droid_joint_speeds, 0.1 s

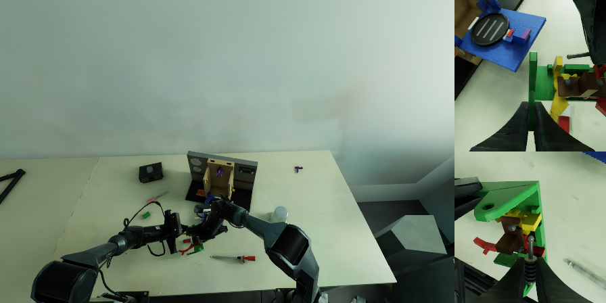R joints 47 110 -74 29 54 18, 214 43 97, -16 38 -91, 18 -90 -41, 10. L joints -12 89 -26 87 -33 -28, 260 119 88, 35 -63 -69, -93 -24 -26, 6. Camera -54 -41 936, 66 -3 -75, -3 -100 1

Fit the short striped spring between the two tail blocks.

[-0.01, 0.01, -0.02, 0.00, 0.01, -0.01, 1.00, 0.00, 0.00, 0.00, 0.00, 0.00, 0.00, 1.00]
